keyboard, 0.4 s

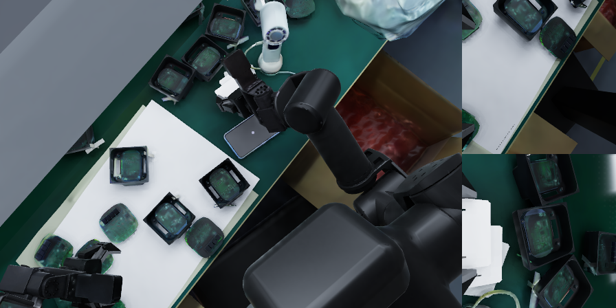R 6 992 350, -37 80 47, 79 0 61, 75. L -244 911 -88, 42 91 -3, -7 0 -100, 94. Camera 1052, 0 98 19, 100 0 0

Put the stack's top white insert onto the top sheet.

R> a1 r6 s4 i1 j1 x6
